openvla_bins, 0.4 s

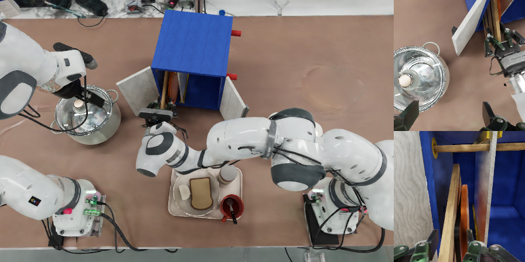R -136 -134 1004, 11 -79 60, 99 11 -5, 41. L -340 -97 746, 7 19 98, 91 38 -14, 85. Camera 1036, 0 -35 -94

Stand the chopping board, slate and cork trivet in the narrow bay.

128 122 112 128 128 129 121 128 128 128 128 128 128 255
